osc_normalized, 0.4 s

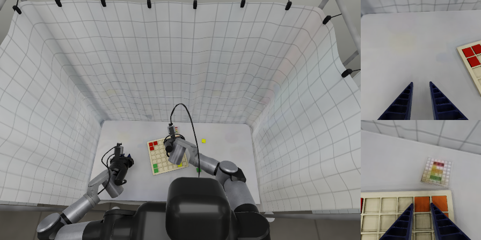R 490 71 20, 56 16 -81, 27 -96 -1, 30. L 369 340 72, 70 0 -71, 0 -100 -1, 30. Camera 58 14 1244, 42 1 -91, 2 -100 0

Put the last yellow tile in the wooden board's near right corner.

[-0.014, -0.325, 0.178, -0.007, 0.001, -0.162, 0.43, 0.000, 0.000, 0.000, 0.000, 0.000, 0.000, 0.43]
